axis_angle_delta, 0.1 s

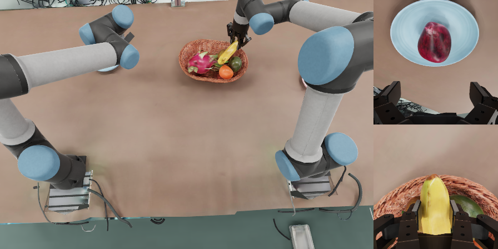R 568 -252 117, 0 0 -100, -78 -63 0, 32. L 572 368 175, 34 55 -77, -84 54 1, 85. Camera -181 8 985, 36 0 -93, -4 -100 -1

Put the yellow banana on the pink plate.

right position: -0.3 -1.9 5.4; rotation: 0.73 -0.37 0.57 3.1; gripper: 1.0
left gripper: 8.5
